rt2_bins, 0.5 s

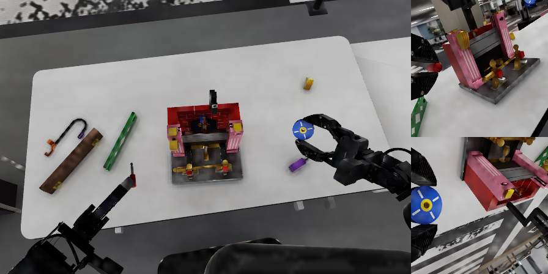R 382 -259 199, 74 48 -48, 65 -31 70, 55. L 335 228 168, 68 -62 -40, -4 50 -86, 14. Camera 141 58 925, 35 -7 -93, -19 -98 0

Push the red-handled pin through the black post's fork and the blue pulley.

0 140 162 157 95 113 158 219 135 90 147 83 128 126 255
